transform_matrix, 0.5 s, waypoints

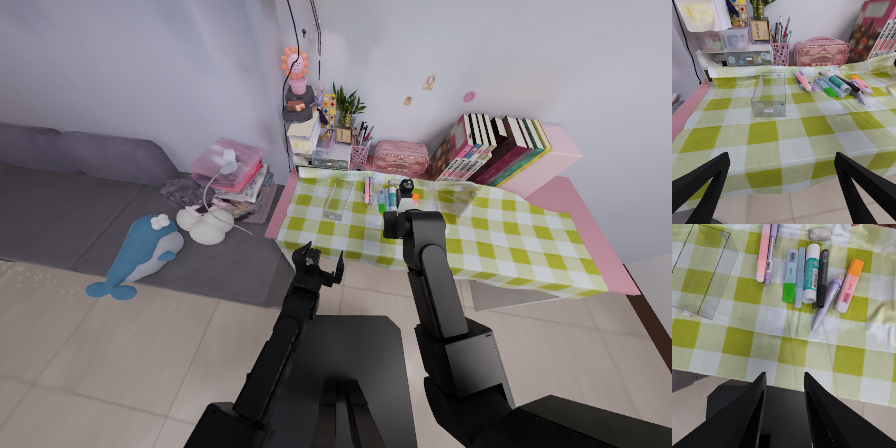R 487 -140 137, 52 0 -85, 0 -100 0, 34. L 429 57 85, 92 -29 -25, -30 -95 0, 94. Base. Camera 216 25 597, 51 0 -86, 1 -100 0
right matrix: 0.853 0.002 0.522 0.487 0.003 -1.000 -0.002 -0.140 0.522 0.003 -0.853 0.137; gripper: 0.034
left matrix: 0.237 -0.301 0.924 0.429 -0.075 -0.954 -0.292 0.057 0.969 0.000 -0.249 0.085; gripper: 0.094
base: 0.000 0.000 0.000

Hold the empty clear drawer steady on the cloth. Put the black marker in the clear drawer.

right matrix: 0.852 0.001 0.523 0.487 0.003 -1.000 -0.003 -0.140 0.523 0.004 -0.852 0.137
left matrix: 0.239 -0.302 0.923 0.429 -0.075 -0.953 -0.293 0.057 0.968 0.000 -0.250 0.085
base: 0.024 -0.001 0.008
